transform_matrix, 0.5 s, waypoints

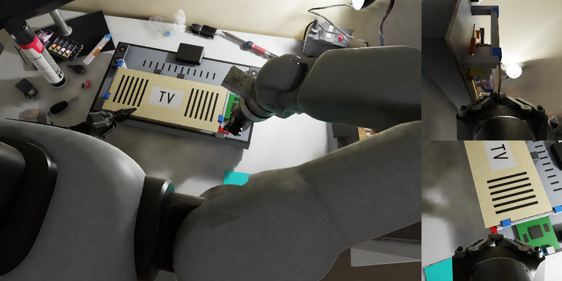R 325 -183 110, 11 32 -94, 95 -31 0, 0. L 341 70 107, 60 -80 0, 0 0 100, 3. Camera -36 -206 865, 39 7 -92, 17 -99 0
right matrix: 0.292 0.950 0.107 0.325 0.893 -0.311 0.325 -0.183 0.342 0.001 -0.940 0.110; gripper: 0.000
left matrix: 0.797 -0.003 0.604 0.341 0.604 0.003 -0.797 0.070 0.001 1.000 0.004 0.107; gripper: 0.003

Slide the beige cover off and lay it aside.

right matrix: 0.292 0.950 0.107 0.325 0.893 -0.311 0.325 -0.190 0.342 0.001 -0.940 0.142
left matrix: 0.799 -0.002 0.602 0.340 0.602 0.000 -0.799 0.070 0.001 1.000 0.001 0.120; gripper: 0.000
